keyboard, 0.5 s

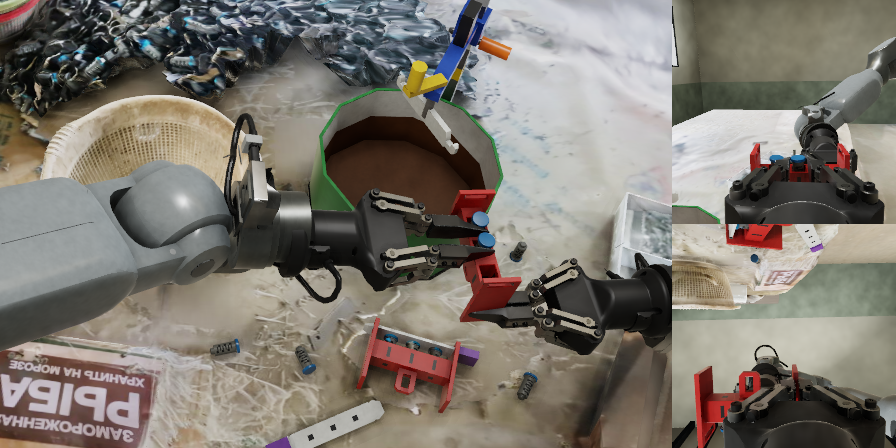R 229 649 359, -99 0 -13, 13 0 -99, 5. L 224 604 408, 99 11 13, 13 0 -99, 22. Camera 851, 12 82 56, 99 -14 0

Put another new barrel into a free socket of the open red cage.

R> x5 L> a14 r3 s1 x1
